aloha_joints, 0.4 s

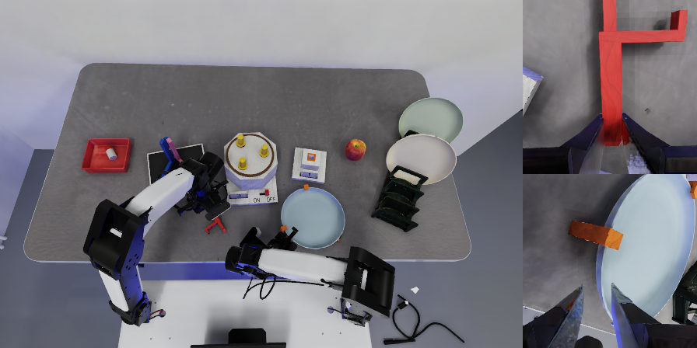R joints 72 102 63 -72 38 34, 175 -116 64, 47 -46 -75, 52 -54 66, 21. L joints -29 109 75 -54 0 115, 304 131 24, -2 -1 -100, -59 81 0, 13. Camera -1 -6 942, 41 -4 -91, -2 -100 3
[-0.499, 1.909, 1.301, -0.941, 0.004, 2.010, 0.16, 1.262, 1.782, 1.104, -1.259, 0.657, 0.595, 0.24]

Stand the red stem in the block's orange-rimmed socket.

[-0.500, 1.866, 1.364, -1.046, 0.005, 2.010, 0.00, 1.262, 1.782, 1.105, -1.259, 0.657, 0.595, 0.25]
